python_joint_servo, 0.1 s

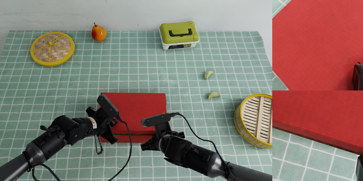R joints 59 79 -49 -23 49 55, 203 -83 119, 39 12 -91, 28 -96 0, 0. L joints -38 74 -49 -11 34 20, 248 74 151, 37 -44 -82, -77 -64 -1, 0. Camera 0 -3 851, 47 0 -88, 0 -100 0
right.servo_j([1.031, 1.377, -0.862, -0.395, 0.848, 0.967])
right.gripper.move(0.000)
left.servo_j([-0.669, 1.286, -0.851, -0.191, 0.587, 0.349])
left.gripper.move(0.000)

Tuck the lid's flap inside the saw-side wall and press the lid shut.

right.servo_j([1.030, 1.389, -0.859, -0.409, 0.826, 0.974])
left.servo_j([-0.678, 1.305, -0.834, -0.191, 0.608, 0.354])
